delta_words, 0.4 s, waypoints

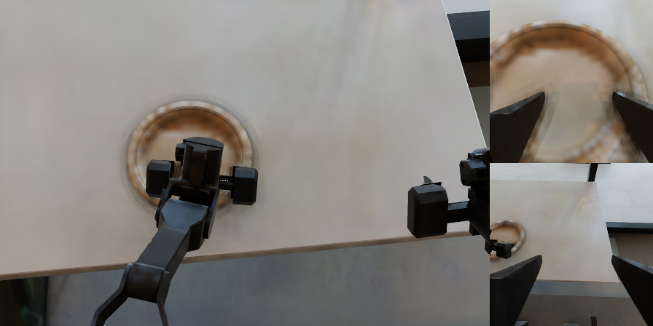R 285 736 323, -10 65 75, 99 0 13, 86. L -71 1003 459, 3 73 68, 100 4 -8, 86. Camera 1021, 0 90 43, 100 0 0

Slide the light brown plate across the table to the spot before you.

R right 0 tipaway 0 L right 26 down 2 near 3 tipnear 1 tipright 1
